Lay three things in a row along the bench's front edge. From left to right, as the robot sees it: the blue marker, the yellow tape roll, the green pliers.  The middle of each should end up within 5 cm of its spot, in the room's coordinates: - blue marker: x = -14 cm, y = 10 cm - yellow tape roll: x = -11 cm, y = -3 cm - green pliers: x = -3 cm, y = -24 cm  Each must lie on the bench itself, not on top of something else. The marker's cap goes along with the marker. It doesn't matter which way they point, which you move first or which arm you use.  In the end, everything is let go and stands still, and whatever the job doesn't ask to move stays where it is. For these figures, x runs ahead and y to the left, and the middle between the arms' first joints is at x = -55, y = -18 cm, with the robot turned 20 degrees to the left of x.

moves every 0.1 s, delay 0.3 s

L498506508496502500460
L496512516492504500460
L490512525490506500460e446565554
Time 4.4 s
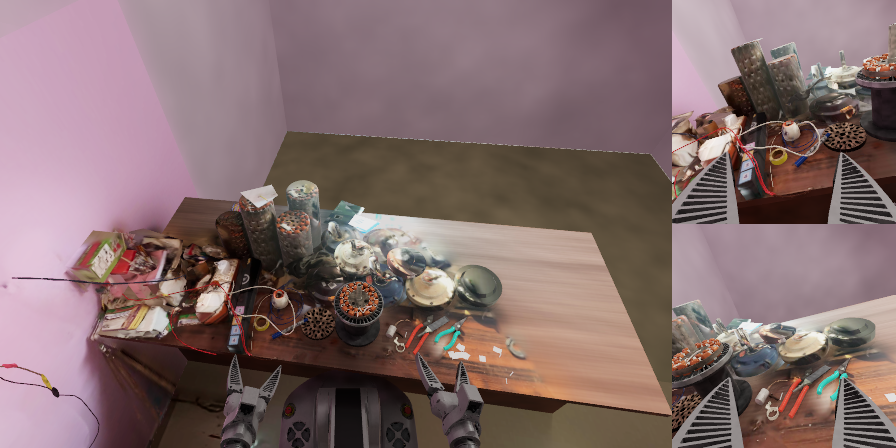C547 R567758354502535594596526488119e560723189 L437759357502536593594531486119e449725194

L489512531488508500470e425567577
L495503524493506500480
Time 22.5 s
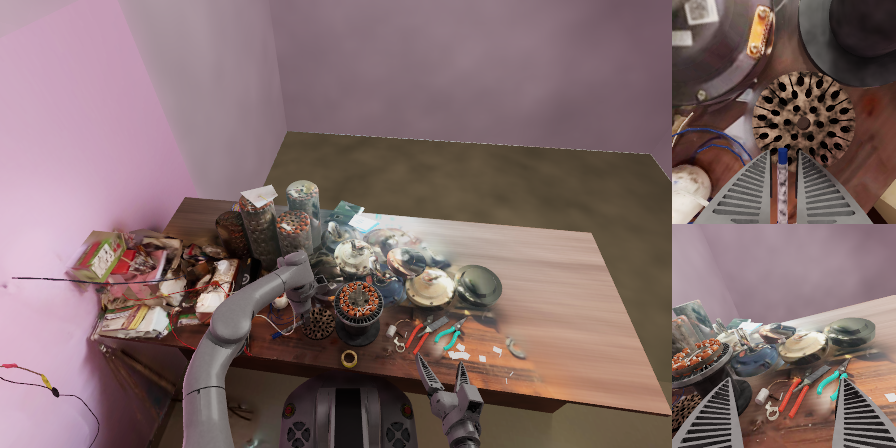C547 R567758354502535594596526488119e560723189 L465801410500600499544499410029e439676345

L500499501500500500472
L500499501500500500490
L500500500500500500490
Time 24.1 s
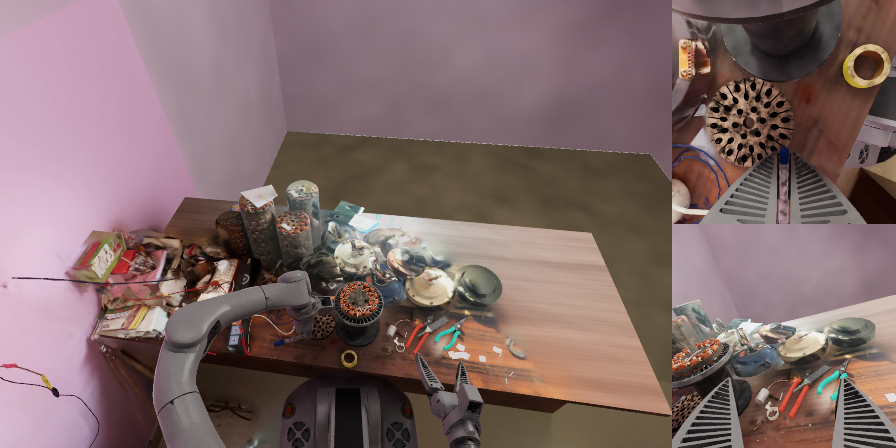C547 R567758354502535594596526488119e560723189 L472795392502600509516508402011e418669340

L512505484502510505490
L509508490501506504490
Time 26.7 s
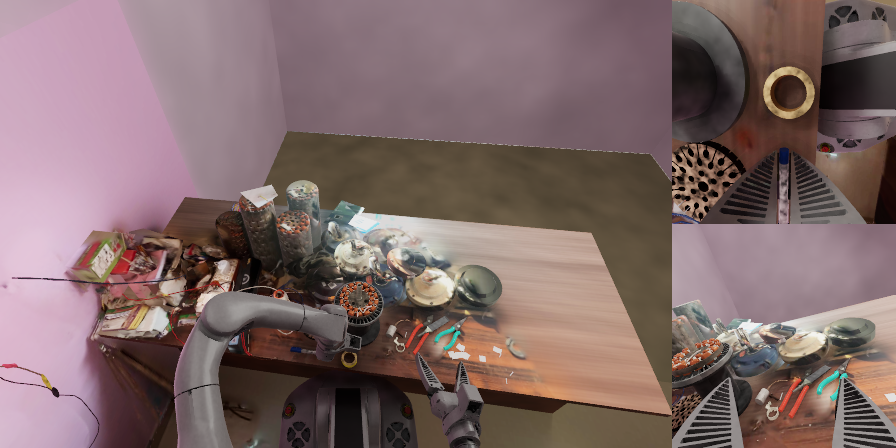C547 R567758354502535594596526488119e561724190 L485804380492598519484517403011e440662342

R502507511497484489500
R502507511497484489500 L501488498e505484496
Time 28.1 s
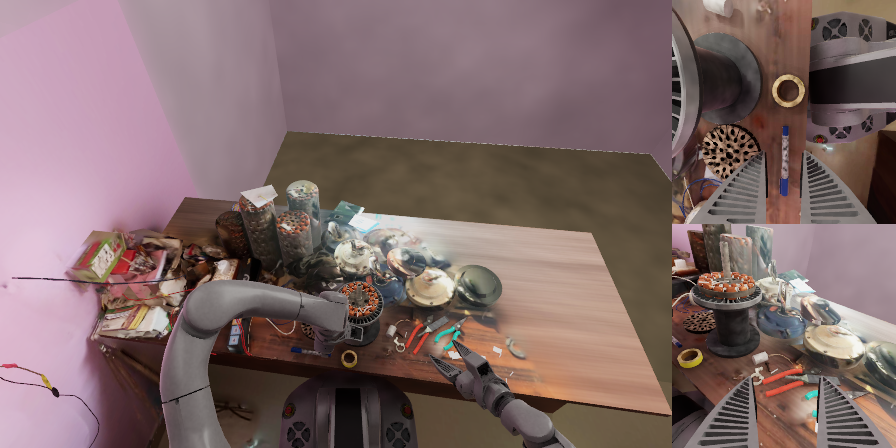C547 R575766364468557576586483548075e608724218 L485781376491598519484517403040e439643334

R505505511497485488500 L503497504
R505505511497484488500
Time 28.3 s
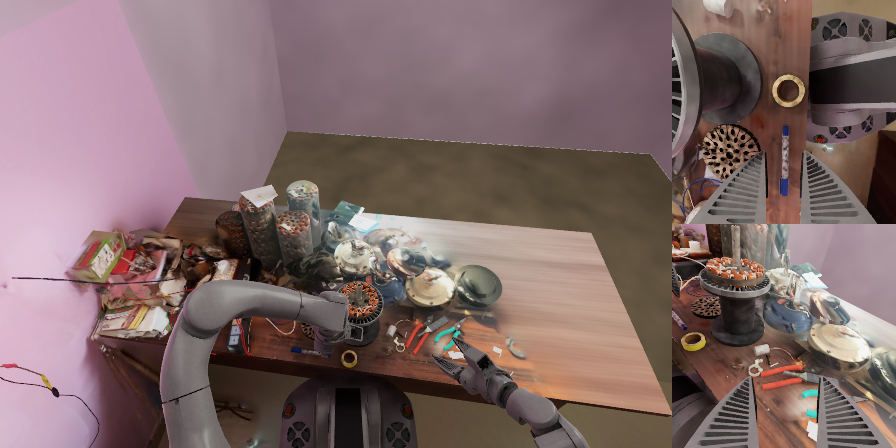C547 R576768366465561571578478558075e614721224 L484782375491598517485516402040e440642334

R506505511497484488500
R506506511497485488500
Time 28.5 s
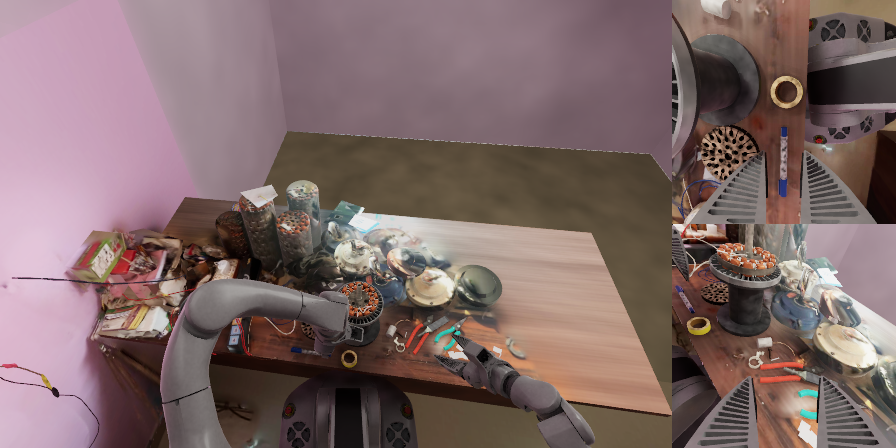C547 R578769368463566565570473567075e618717231 L485781376492598518484517403040e441641334

R505506511497485488500
R505506511497484488500 Le507494497
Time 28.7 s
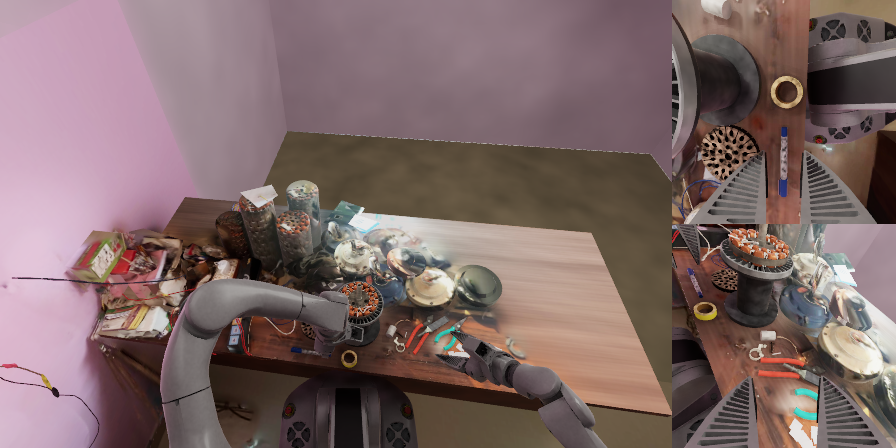C547 R579770370462571559559470575075e622714237 L485781376492598519484517403040e441641333

R506505512497484488500 Le507494497
R506505512497484488500 L502499502
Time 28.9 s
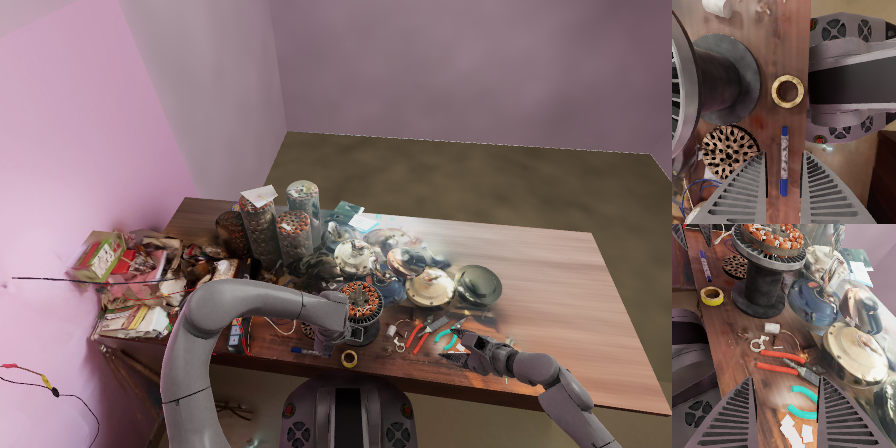C547 R581772372462576553548467581075e624710244 L485781376492598519484517403040e442640333

R506506512497484489500
R506506512497484489500
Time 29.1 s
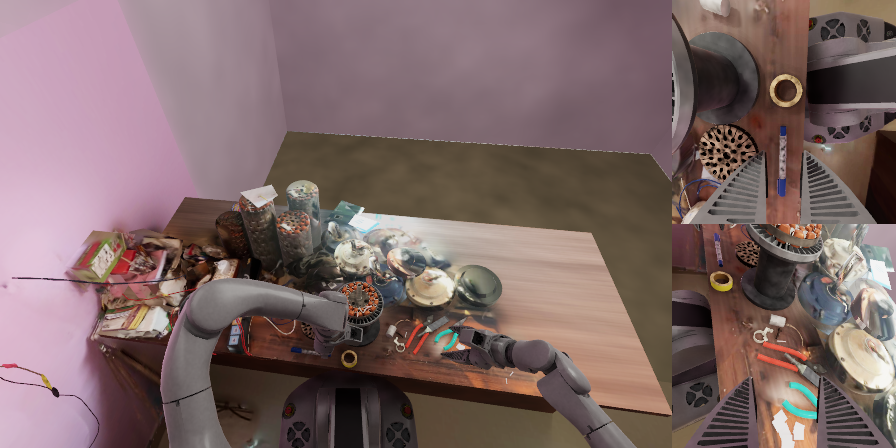C547 R583773374463580547536466587075e626706251 L485781376492598519484517403040e442640333

R506505513497484488500
R509490525500484487500e498511544
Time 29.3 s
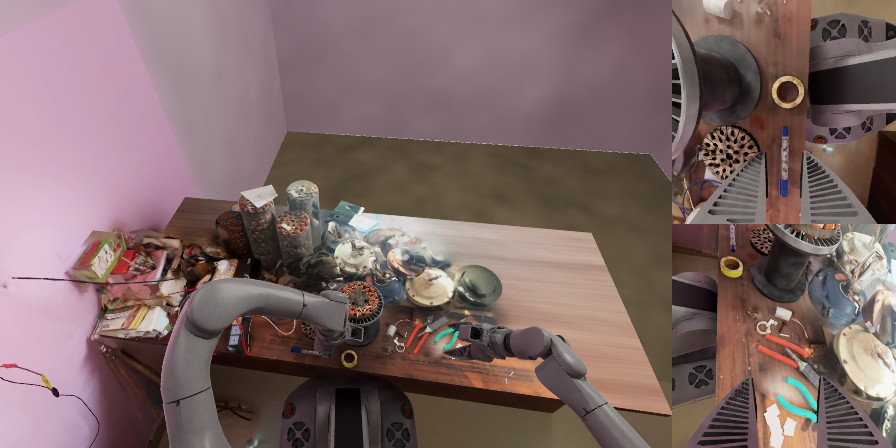C547 R584774376464584541524466591075e626704258 L485781376492598519484517403040e443639333

R511484532501481485500e494520551
R514485535501478483500e489528559
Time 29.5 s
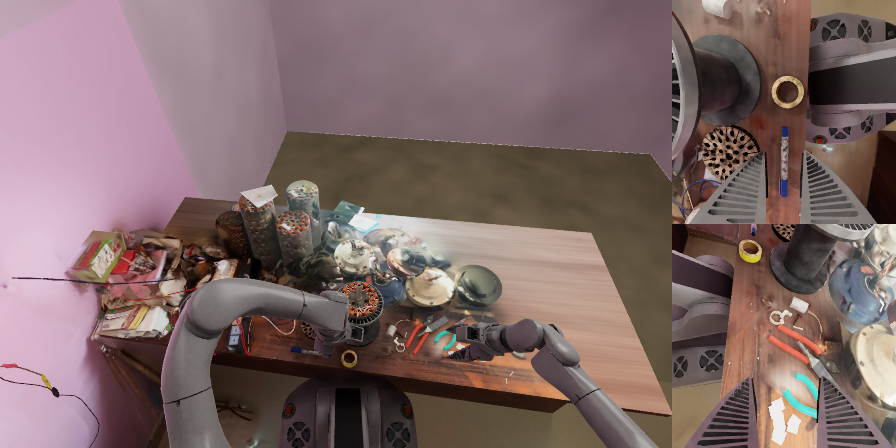C547 R584781374466588532514471595075e626704263 L485782376492598519484517403040e443639333

R512485538500475482500e486523565
R509486541499473481500e487506571
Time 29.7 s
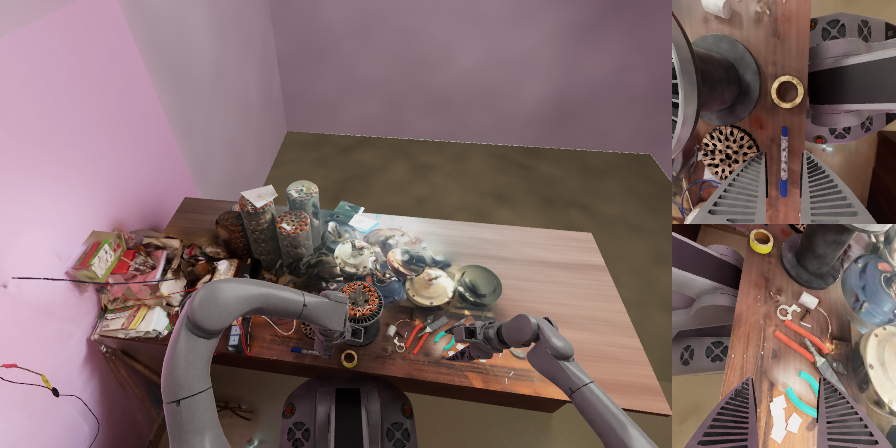C547 R586782374468590528506472596075e626707267 L485782376492598519484517403040e443639333

R509486543499471479500e488487574
R512485545499469478500e488473574
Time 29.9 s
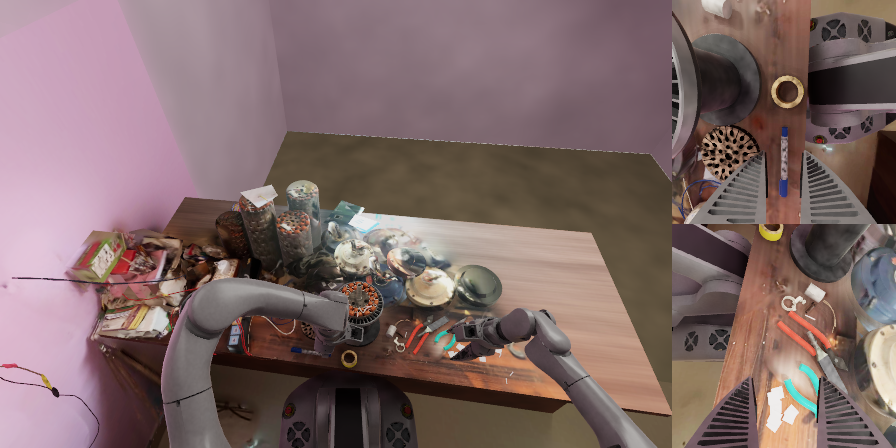C547 R589784376471593524498474597075e625710272 L485782376492598519484517403040e443639333

R517484546499468476500e486462574
R521485546499468475500e484457573
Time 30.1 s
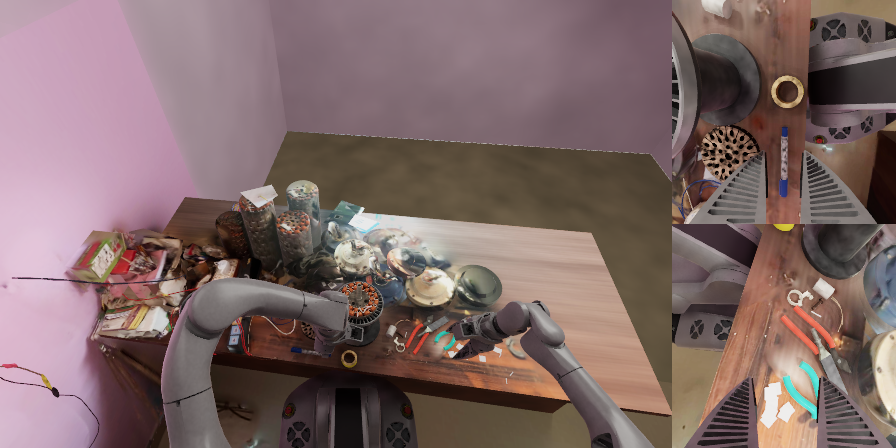C547 R589786378474595520488477596075e624712278 L485782376492598519484517403040e443639333

R526485546499467474500e481454571 Le503496498
R529486545499469474500e478458566 Le503496498
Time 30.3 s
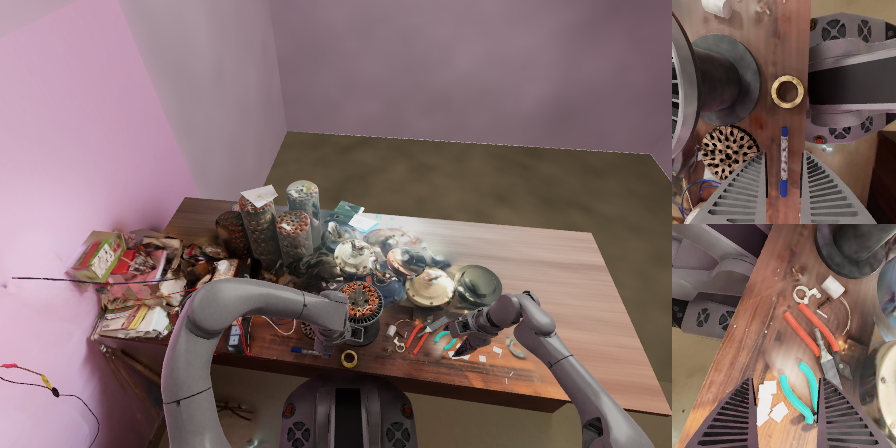C547 R589788381477596515477480595075e623711285 L485782376492598519484517403040e443639333

R530485544500472476500e478463557
R524484540502478482500e480470544
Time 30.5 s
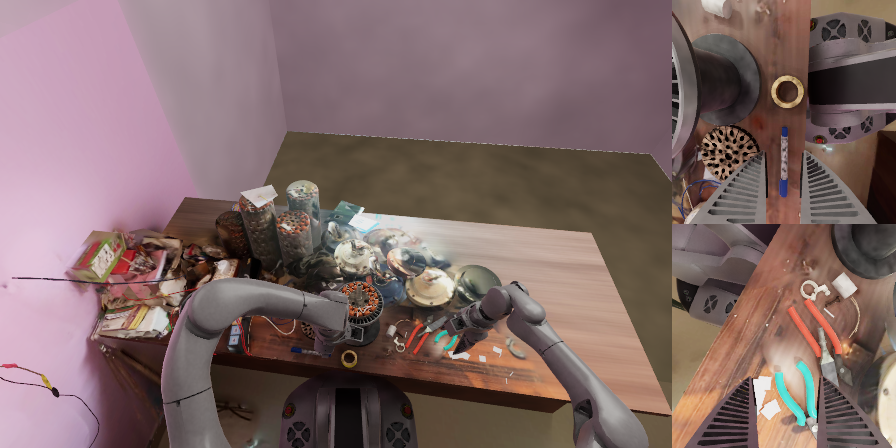C547 R589790384483598510463484592075e621708293 L485782376491598518485517403040e443639332

R508480531504489492500
R501493515502496497500
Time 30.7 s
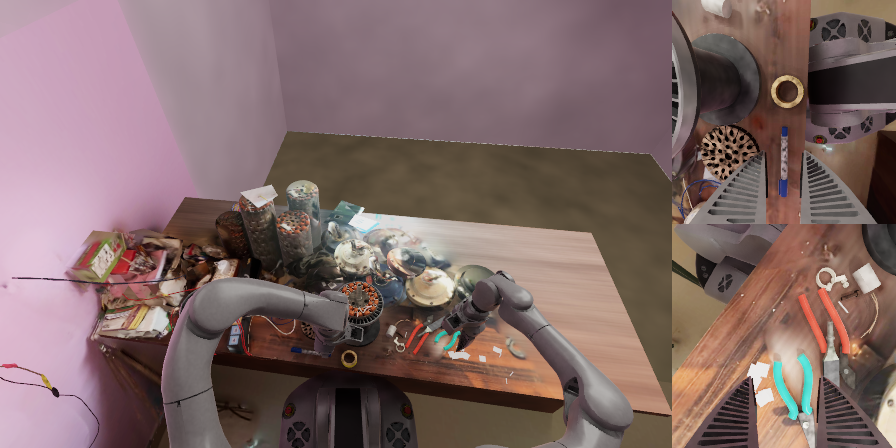C547 R595793388497600504446495584075e618703302 L485782376492598519484517403040e444638332

R502504506
R501507503500498499500
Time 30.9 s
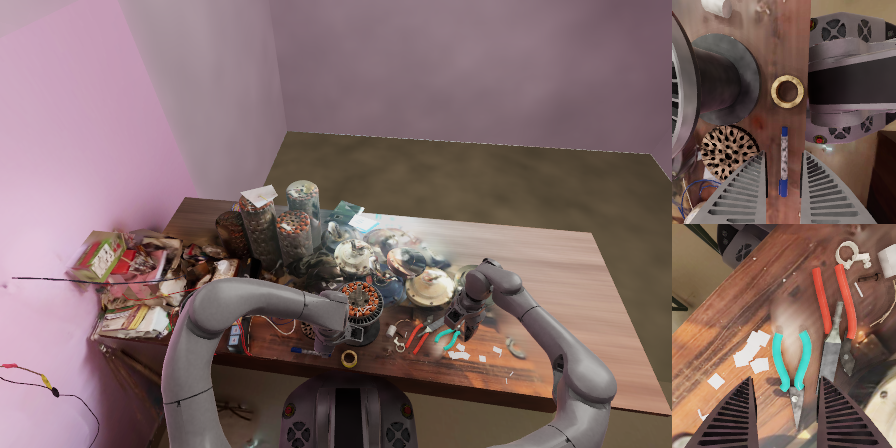C547 R598788395503600507438496578075e616699308 L485782376492598519484517403040e444638332

R501508501499498499500e498490505
R501507501e498487505
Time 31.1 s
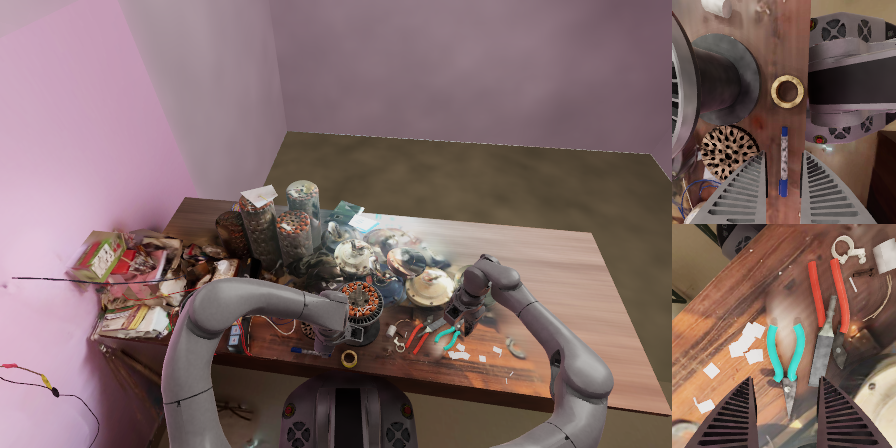C547 R598789396504600507437497578075e615699310 L485781376492598519484517403040e444638332

R498494511502499499500
R498498507
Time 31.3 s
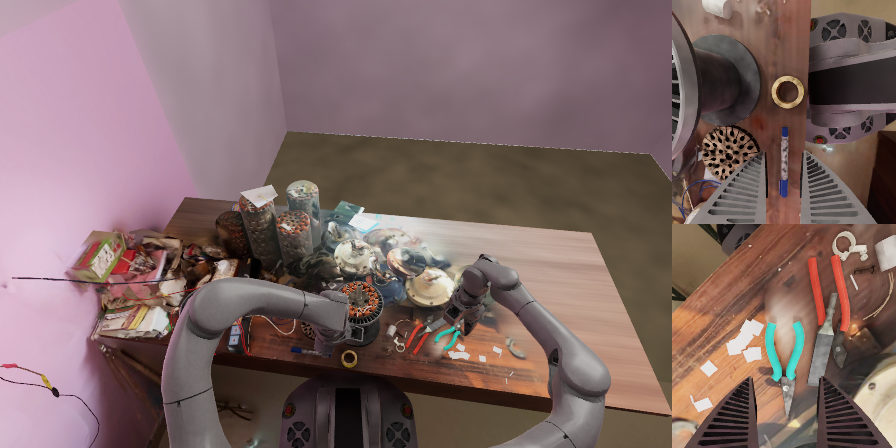C547 R599793394505600505436500577075e614698310 L485781376492598519484517403040e444638332

R500504502500498499500
R501504501
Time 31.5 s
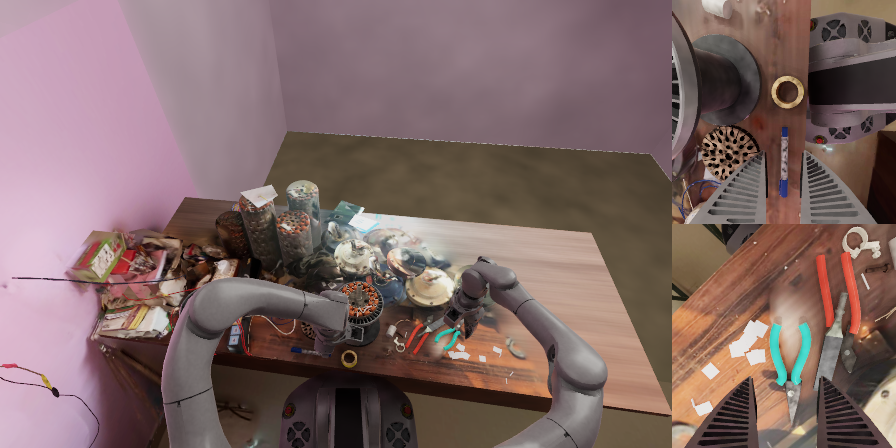C547 R599791396506600506436499577075e614696311 L485781376492598519484517403040e444638332

R500503500e499492502
R501502500e500492502
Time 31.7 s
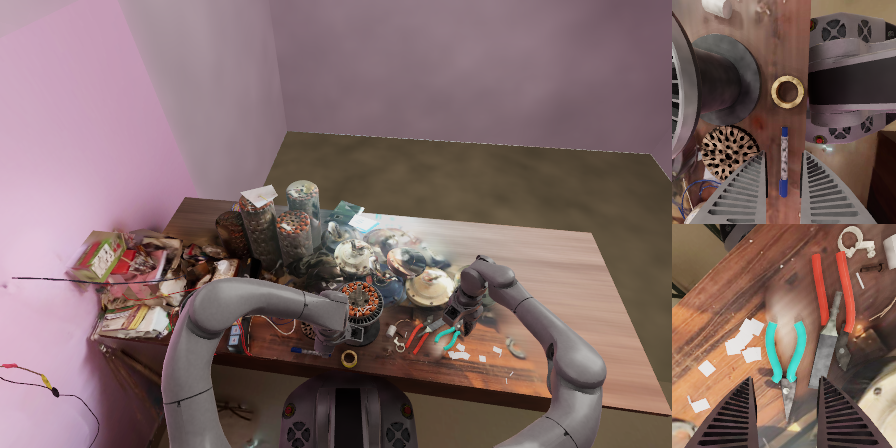C547 R599792397506600507435499576075e614696312 L485782376492598519484517403040e444638332

R498494506
R498497503
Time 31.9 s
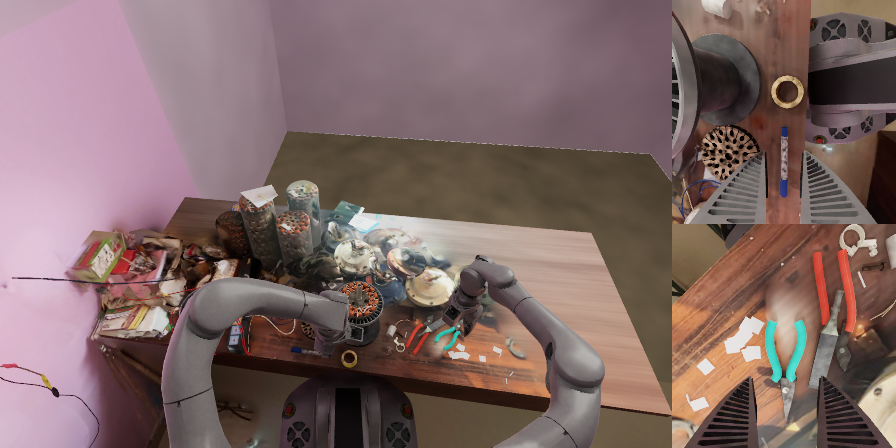C547 R599794395507600505434501576075e614695312 L485782376492598519484517403040e444638332

R498498501
hold
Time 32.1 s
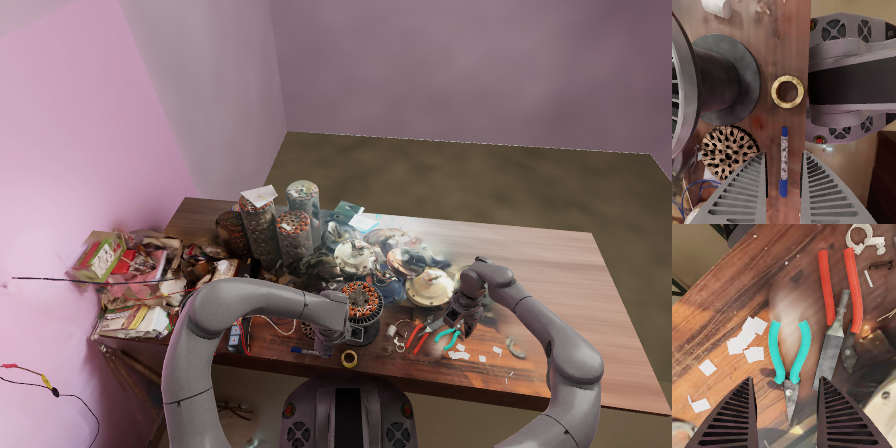C547 R600793397507600506434500576075e614694312 L485782376492598519484517403040e444638332

hold
hold
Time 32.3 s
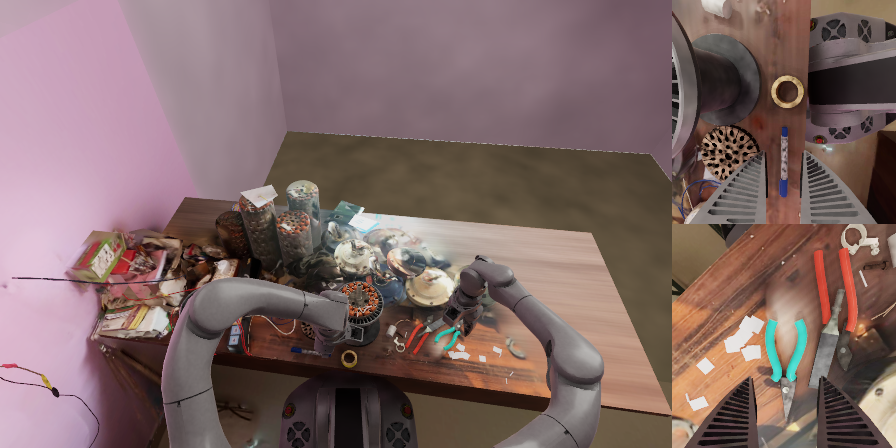C547 R599792397506600507434499575075e614694312 L485782376492598519484517403040e444638332

hold
hold
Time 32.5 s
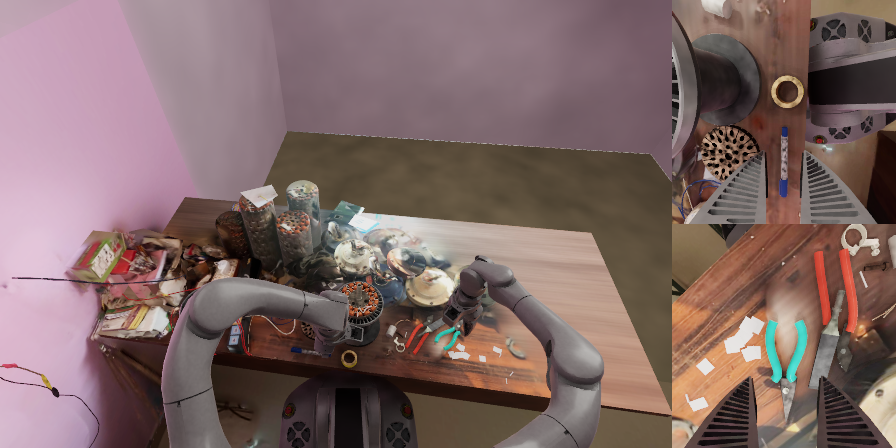C547 R599793397506600506434499575075e614694312 L485782376492598519484517403040e444638332

R501509500500501500482
R502517500500501500482
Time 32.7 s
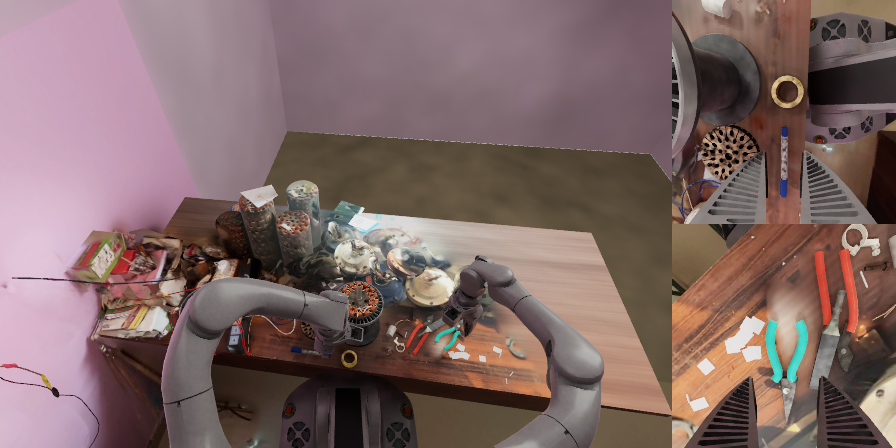C547 R599792397506600506434499575075e614694312 L485782376492598519484517403040e444638332

R502517499500501499492
R502514499
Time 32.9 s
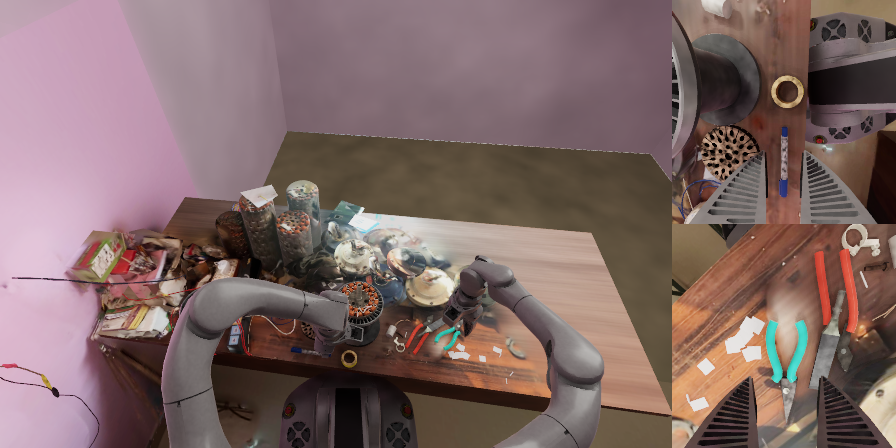C547 R599793397506600507435499576064e613695312 L485782376492598519484517403040e444638332

R502512499e498497503
R502511499e498495503
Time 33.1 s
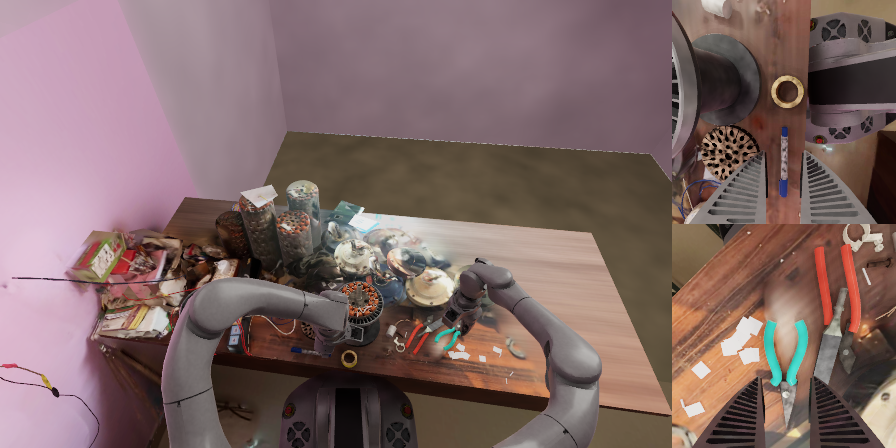C547 R599797397506600507435499576055e613696313 L485782376492598519484517403040e444638332

R499502506
R499503504
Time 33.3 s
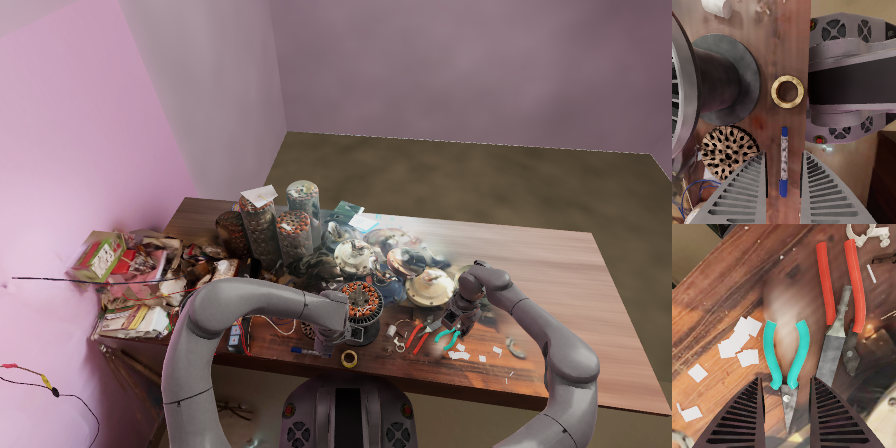C547 R600800395507600505435500576055e613696313 L485782376492598519484517403040e444638332

R501505501
R501506500
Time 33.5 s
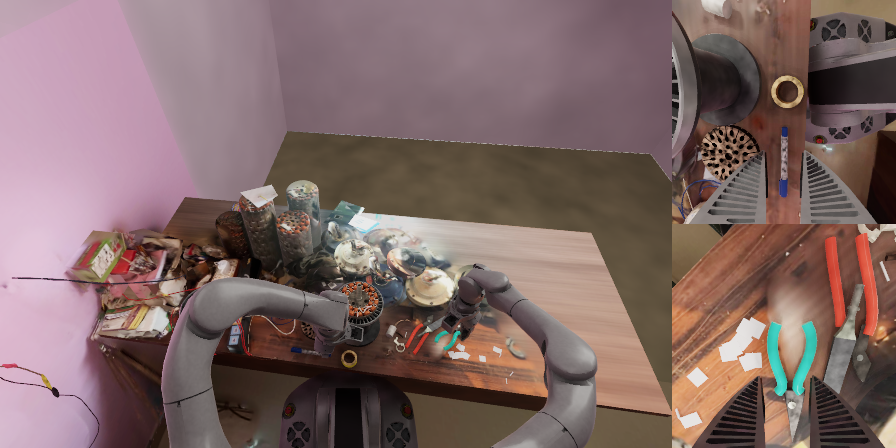C547 R600801397507600506435500576055e613695313 L485782376492598519484517403040e444638332

R501507500
R501507500e498496503
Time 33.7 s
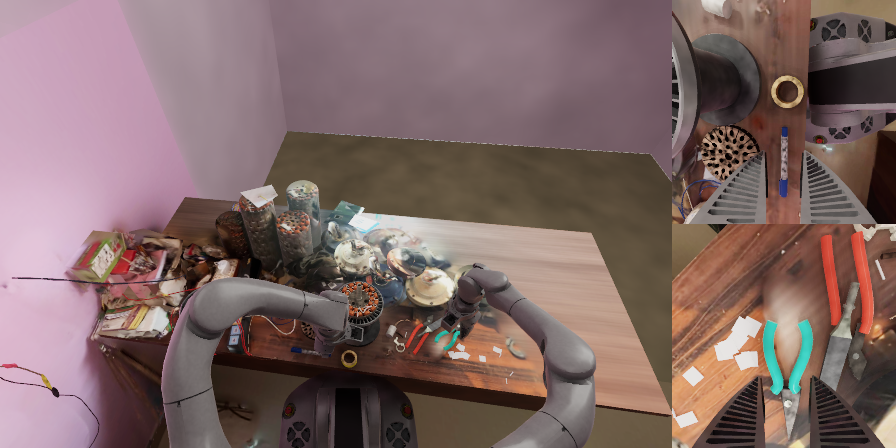C547 R600801397507600507435499576055e613695313 L485782376492598519484517403040e444638332

R501506499e498494503
R499498505
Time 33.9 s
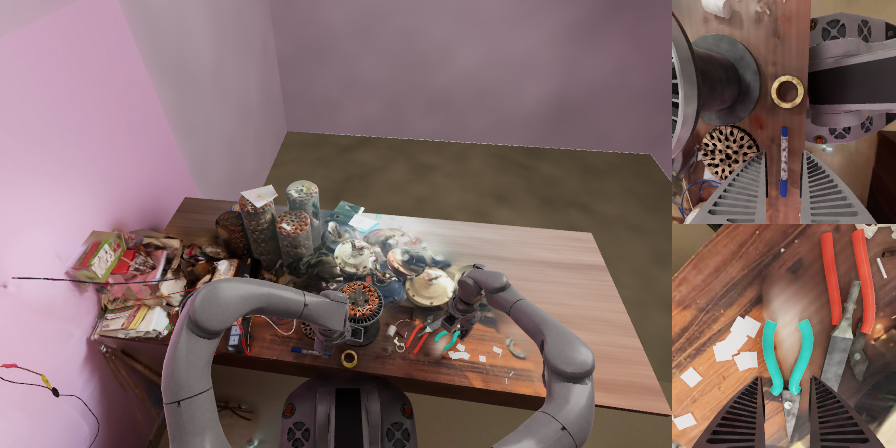C547 R600802397507600507436499577055e612695314 L485782376492598519484517403040e444638332

R499498504
hold
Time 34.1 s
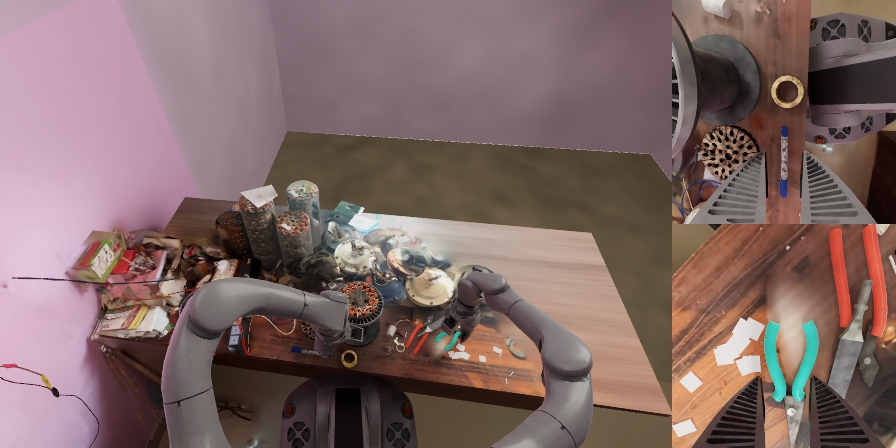C547 R600804396507600506435500576055e612695314 L485782376492598519484517403040e444638332

hold
hold
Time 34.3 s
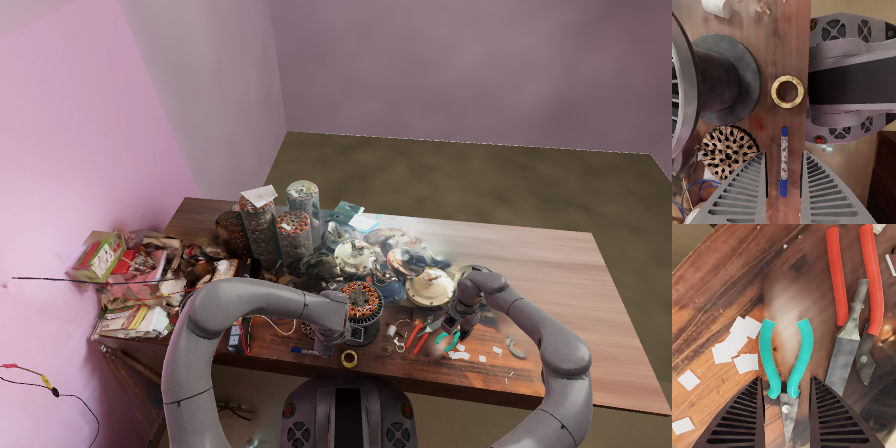C547 R600804397507600506435500576055e612694314 L485782376492598519484517403040e444638332

R500500500500500500460
R500500500500500500460
R500500500500500500460
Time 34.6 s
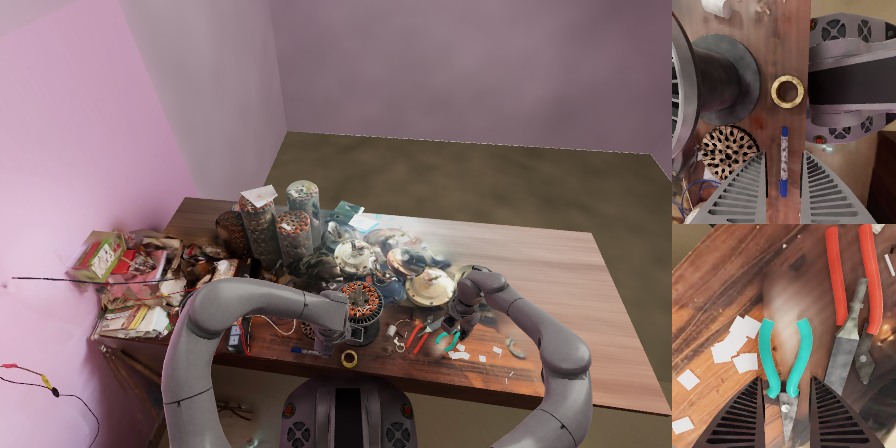C547 R600804397507600506435500576055e612694314 L485782376492598519484517403040e444638332

R500500500500500500460
R500500500500500500460
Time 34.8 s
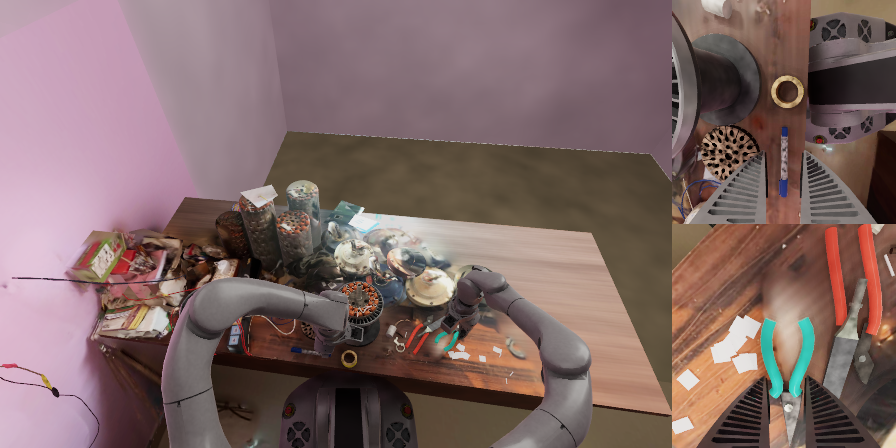C547 R600804397507600506435500576042e612694314 L485782376492598519484517403040e444638332

R496492497500504500490
R493484494500507500490
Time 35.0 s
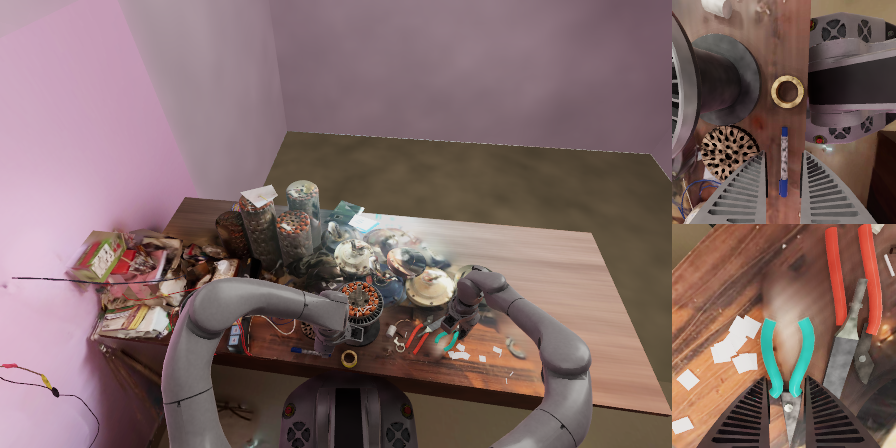C547 R600804397507600506435500576042e612694314 L485782376492598519484517403040e444638332

R484483489500511500490
R476485485500515500490
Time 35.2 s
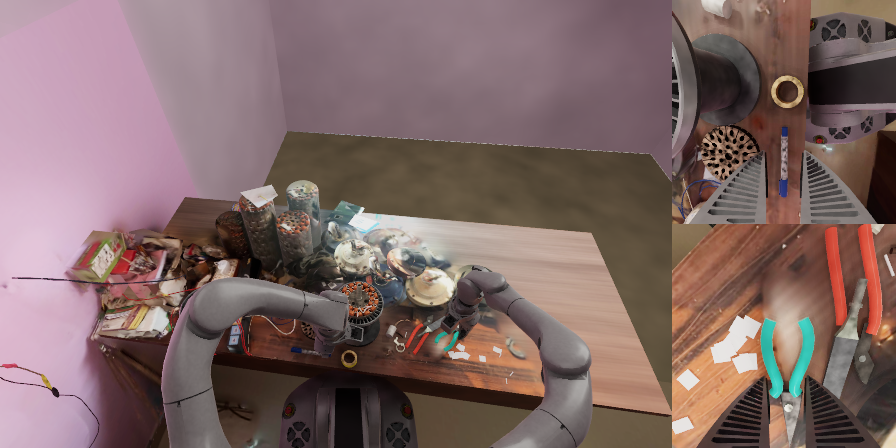C547 R599803396507600506437500577042e613693314 L485782376492598519484517403040e444638332

R480489488501512500490
R479491488501511500490
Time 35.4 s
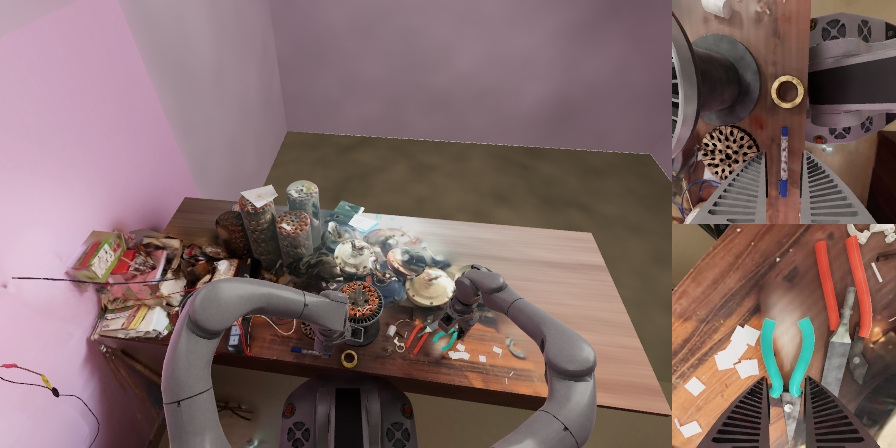C547 R596800394508600505443500582042e614692313 L485782376492598519484517403040e444638332

R473493484500513500490e500486501
R473493484500512500490e498485504
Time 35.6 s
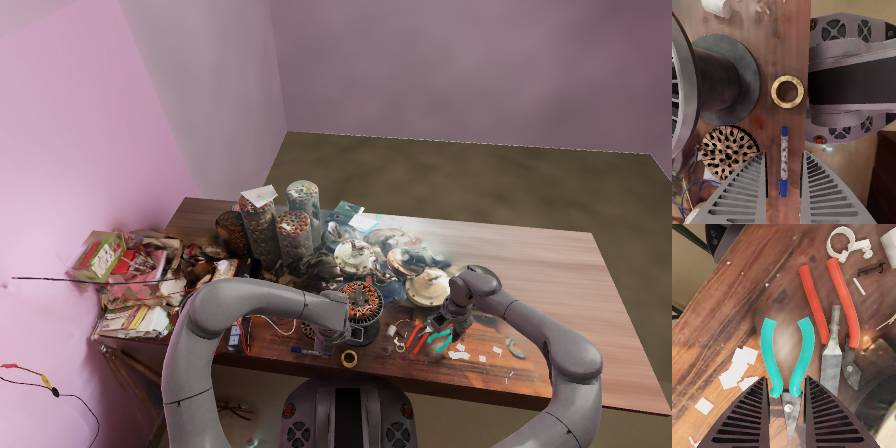C547 R591798391508600505451500587042e615691312 L485782376492598519484517403040e444638332

R473490489502511500490
R470494486501511500490
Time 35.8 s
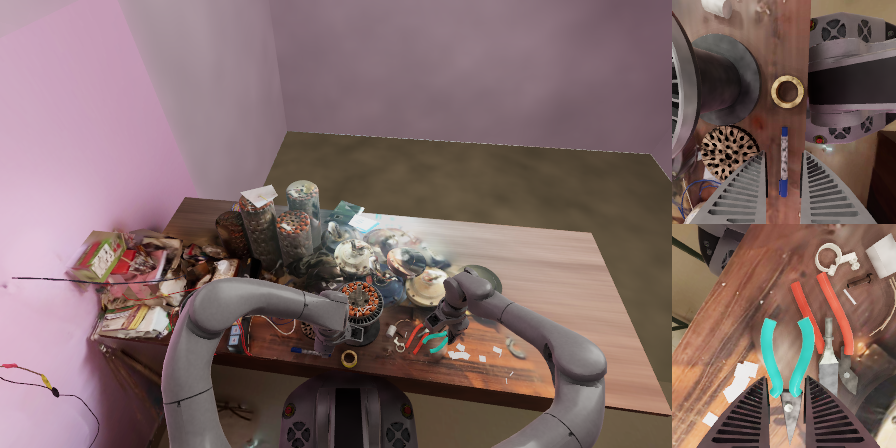C547 R586798387508600503460501591042e615689312 L485782376492598519484517403040e444638332

R469497483500512500490
R468499483501511500490
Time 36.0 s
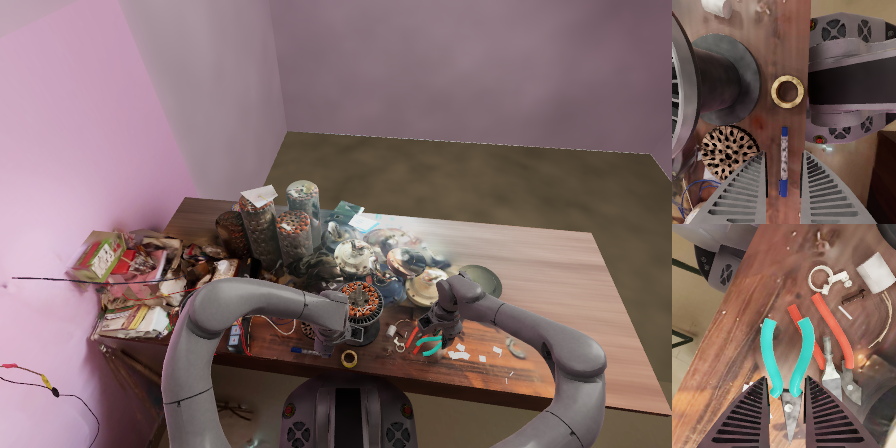C547 R581796385509600503467500594042e614687313 L485782376492598519484517403040e444638332

R469502481500511500490e488495514
R471503481500511500490e486496515
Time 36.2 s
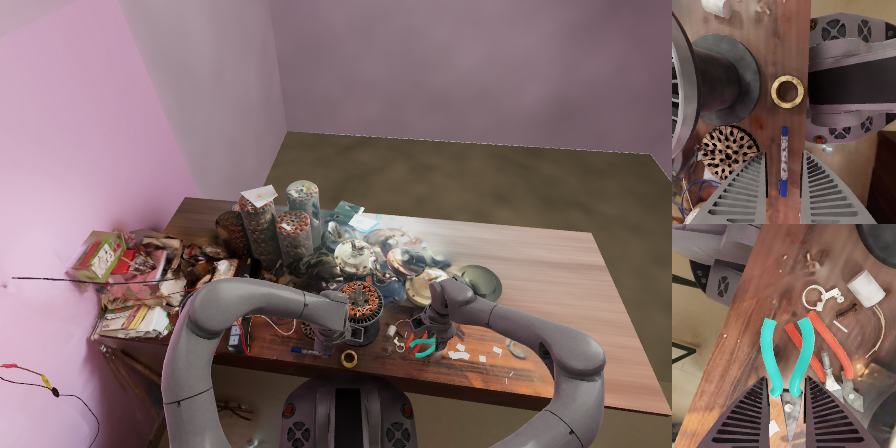C547 R574795381509600503476500597042e613687314 L485782376492598519484517403040e444638332

R482499491501506499490
R486504493500504499490
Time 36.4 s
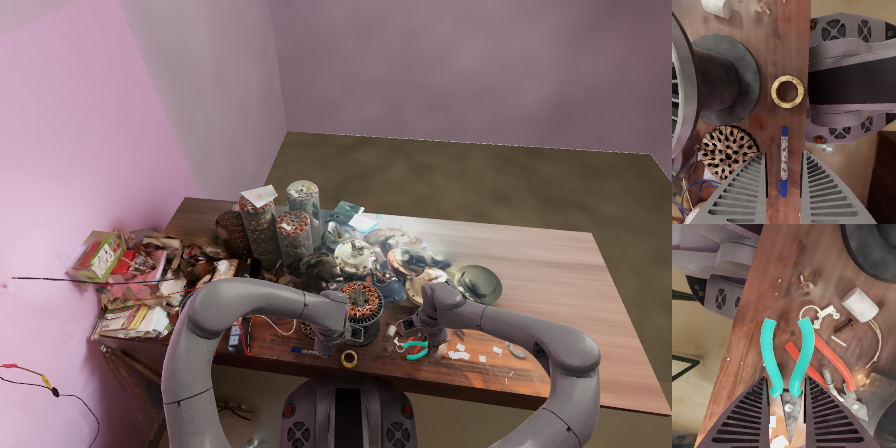C547 R567796377508600501484500599042e611686316 L485782376492598519484517403040e444638332

R486510491499505500490
R487511490499504500490
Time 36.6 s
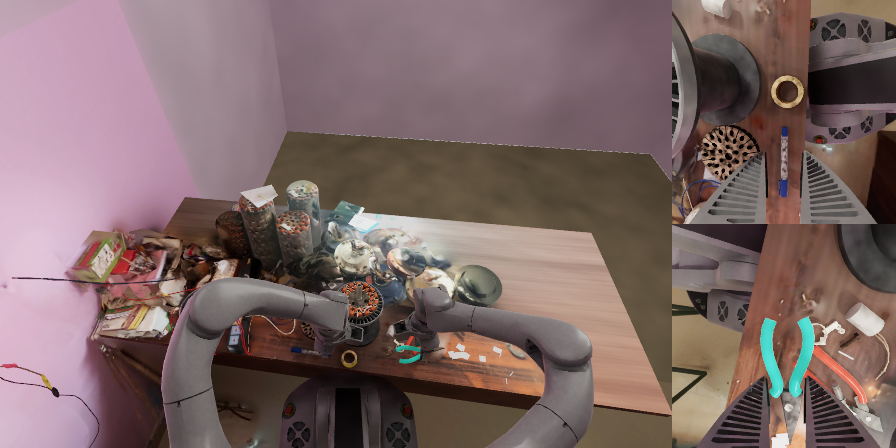C547 R564795375509600502490499599042e609686319 L485782376492598519484517403040e444638332

R489509491500503500490
R491507493500503500490
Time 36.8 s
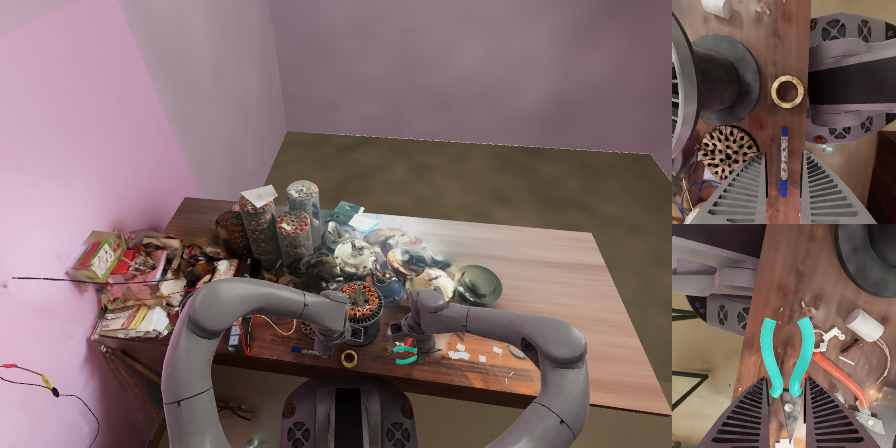C547 R561797374509600501494499600042e608687320 L485782376492598519484517403040e444638332

R494505494
R496506497
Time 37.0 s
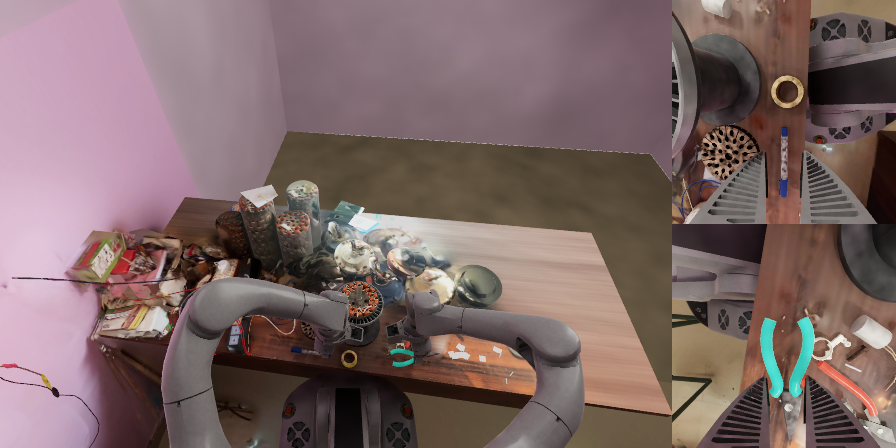C547 R559799372509600501496499600042e606688321 L485782376492598519484517403040e444638332

R497506499
R498506499
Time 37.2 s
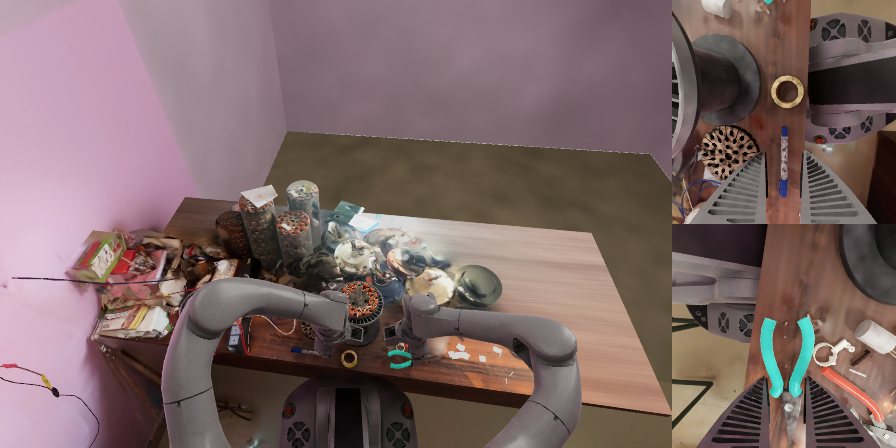C547 R558800371510600501498500600042e606690322 L485782376492598519484517403040e444638332

R498505499
R498505499
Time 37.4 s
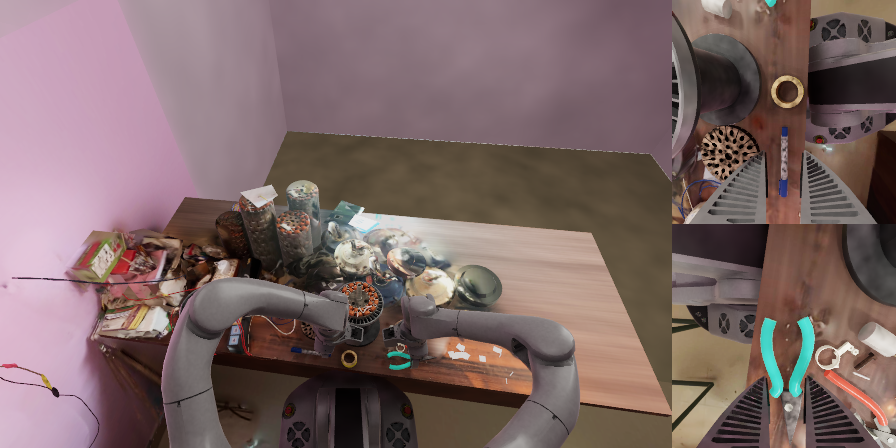C547 R557801371510600501497500600042e605690322 L485782376492598519484517403040e444638332

R498505499500501500490
R499504500
